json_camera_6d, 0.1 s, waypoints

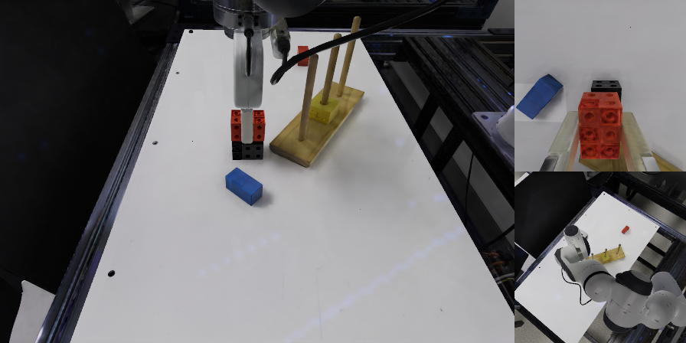R -17 -80 526, -3 70 72, -4 -72 70, 38. Camera 402, 2 -68 -73
{"arm": {"position": [-0.017, -0.080, 0.526], "rotation": [-0.999, 0.005, -0.048, -0.037, -0.717, 0.696], "gripper": 0.038}}

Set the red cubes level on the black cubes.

{"arm": {"position": [-0.018, -0.076, 0.540], "rotation": [-0.999, 0.017, -0.046, -0.044, -0.726, 0.686], "gripper": 0.000}}
